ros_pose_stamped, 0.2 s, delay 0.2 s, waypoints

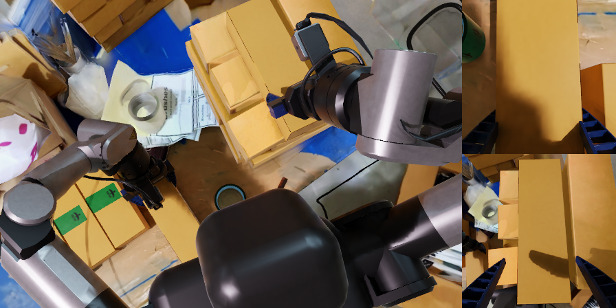R 307 -211 473, 51 4 -86, 7 -100 0, 102. L 284 146 61, -45 -10 -89, -22 97 1, 85. Camera 107 1 1145, 19 -7 -98, -37 -93 0
right_pose: {position: {x: 0.3069, y: -0.2113, z: 0.4728}, orientation: {x: -0.963, y: -0.035, z: -0.267, w: 0.011}}
right_gripper: {position: 0.1016}
left_pose: {position: {x: 0.2842, y: 0.1461, z: 0.0609}, orientation: {x: 0.110, y: -0.965, z: 0.023, w: 0.237}}
left_gripper: {position: 0.0852}

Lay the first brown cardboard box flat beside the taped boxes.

right_pose: {position: {x: 0.3068, y: -0.2113, z: 0.4728}, orientation: {x: -0.963, y: -0.036, z: -0.267, w: 0.010}}
right_gripper: {position: 0.1020}
left_pose: {position: {x: 0.2843, y: 0.1468, z: 0.0568}, orientation: {x: 0.112, y: -0.964, z: 0.024, w: 0.241}}
left_gripper: {position: 0.0720}
